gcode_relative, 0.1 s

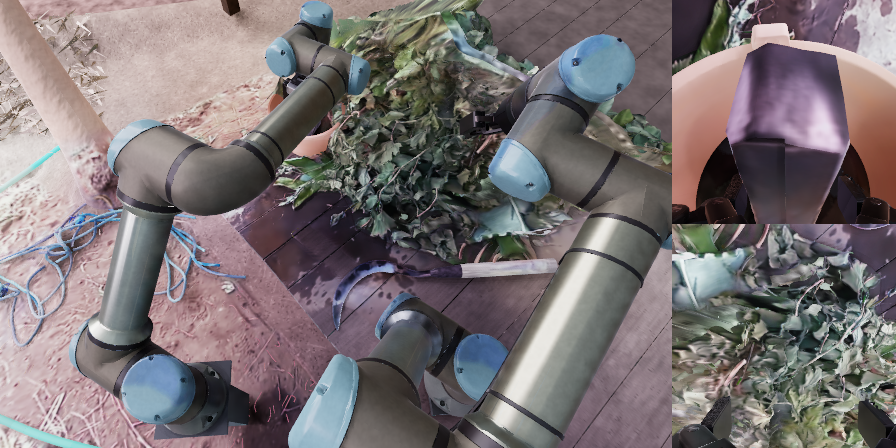R 392 -347 422, 45 1 -89, 3 100 3, 88. L 722 22 138, -7 18 -98, 49 86 12, 66. Camera -106 -32 1031, 47 -2 -88, -6 -100 -1

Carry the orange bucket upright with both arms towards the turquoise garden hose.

T1 G91 G1 X19.0 Y15.6 Z-3.7 A1.0 B1.7 C-1.1 S74.2
T2 G91 G1 X1.4 Y-1.4 Z8.5 A0.0 B0.0 C0.0 S72.4
